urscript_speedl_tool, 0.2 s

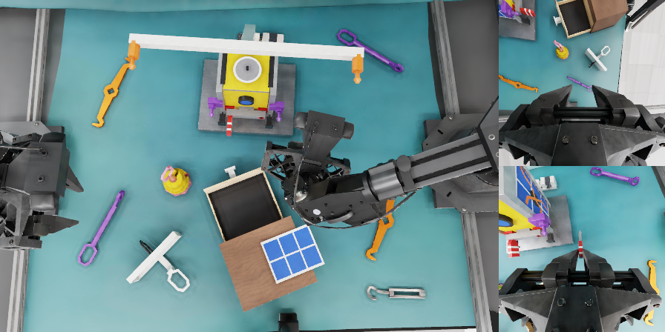R 112 715 181, 10 76 64, 98 5 -21, 7. L -264 570 55, 38 92 -12, 3 -14 -99, 45. Camera 778, 0 98 20, 100 0 0

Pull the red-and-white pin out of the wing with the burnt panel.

speedl(in_tool([-0.008, 0.080, 0.057, 0.12, 0.09, -0.38]), a=5) # right
rq_move(255) # right
speedl(in_tool([0.000, 0.000, 0.000, 0.00, 0.00, 0.00]), a=5) # left
rq_move(70) # left
